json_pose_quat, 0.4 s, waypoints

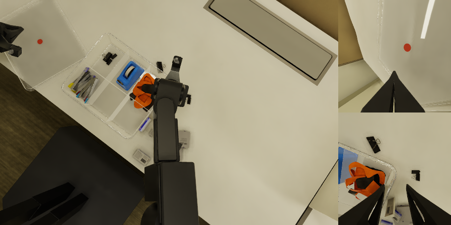R 560 -140 63, 15 9 -98, 40 -92 -3, 47. L 431 412 53, 70 1 -71, -71 0 -70, 0. Camera 432 -232 832, 10 7 -99, 60 -80 0
{"right": {"position": [0.560, -0.140, 0.063], "rotation": [0.031, -0.976, -0.200, -0.082], "gripper": 0.047}, "left": {"position": [0.431, 0.412, 0.053], "rotation": [0.271, -0.653, 0.655, -0.266], "gripper": 0.000}}

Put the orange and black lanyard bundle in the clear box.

{"right": {"position": [0.592, -0.189, 0.064], "rotation": [0.019, -0.974, -0.207, -0.088], "gripper": 0.048}, "left": {"position": [0.431, 0.411, 0.053], "rotation": [0.270, -0.654, 0.654, -0.267]}}
